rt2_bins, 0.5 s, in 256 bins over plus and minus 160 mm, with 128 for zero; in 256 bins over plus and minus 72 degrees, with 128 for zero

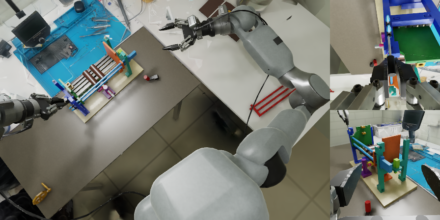R 528 -235 212, 39 90 -17, 92 -40 0, 80. L 505 179 220, 12 -55 -83, 98 20 1, 10. Camera 98 34 1074, 22 -14 -96, -55 -84 0

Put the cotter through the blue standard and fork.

0 128 128 128 128 128 128 51 129 128 128 127 128 129 255
